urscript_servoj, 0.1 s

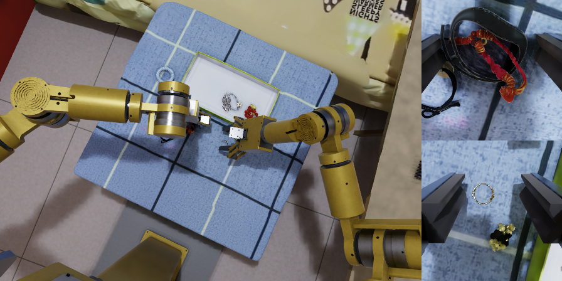R joints -26 77 43 -52 68 89 -63, 457 -51 37, -10 40 -91, 97 26 1, 46. L joints 5 99 6 -45 -88 84 -87, 460 78 11, 3 1 -100, 30 -95 0, 72. Camera 299 -74 1057, 13 6 -99, 42 -91 0
servoj([-0.4525, 1.3357, 0.7588, -0.9095, 1.1883, 1.5615, -1.0996]) # right
rq_move(125) # right
servoj([0.0889, 1.7252, 0.1032, -0.7866, -1.5352, 1.4634, -1.5184]) # left
rq_move(54) # left

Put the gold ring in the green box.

servoj([-0.4577, 1.3363, 0.7578, -0.9074, 1.1863, 1.5552, -1.1021]) # right
rq_move(212) # right
rq_move(48) # left
